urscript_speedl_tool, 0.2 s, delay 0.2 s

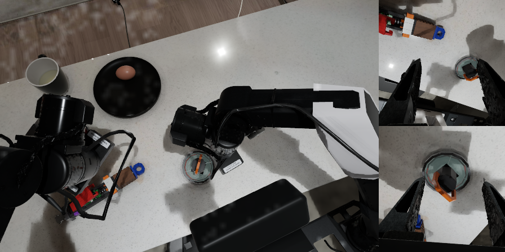R 64 613 133, -1 100 2, 50 2 -87, 60. L -176 504 100, -1 96 26, 56 -21 80, 57. Camera 718, 0 95 32, 100 0 0

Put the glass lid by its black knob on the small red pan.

speedl(in_tool([0.117, 0.043, -0.008, -0.02, 0.02, 0.00]), a=5) # right
rq_move(104) # right
speedl(in_tool([-0.060, 0.034, 0.024, -0.08, 0.02, 0.43]), a=5) # left
rq_move(114) # left
